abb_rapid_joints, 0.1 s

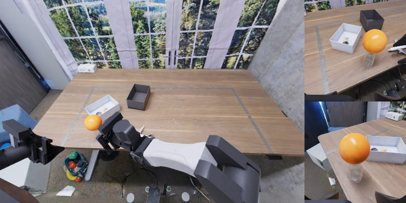R joints 57 118 76 21 0 0, 312 237 91, 51 79 -36, 84 -54 0, 74. L joints 61 91 68 -61 60 82, 248 439 133, 78 -38 -50, -43 -90 2, 73. Camera 17 32 637, 69 2 -72, 2 -100 -1
T_ROB_R: MoveAbsJ [57.4,118.4,75.9,21.4,0.1,0.0], vmax, fine, tool0;
T_ROB_R: g_MoveTo 73.7;
T_ROB_L: MoveAbsJ [60.9,90.6,67.6,-61.4,59.6,82.2], vmax, fine, tool0;
T_ROB_L: g_MoveTo 73.2;

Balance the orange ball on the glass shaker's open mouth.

T_ROB_R: MoveAbsJ [57.5,112.8,73.0,22.4,0.2,-0.1], vmax, fine, tool0;
T_ROB_R: g_MoveTo 74.0;
T_ROB_L: g_MoveTo 74.0;
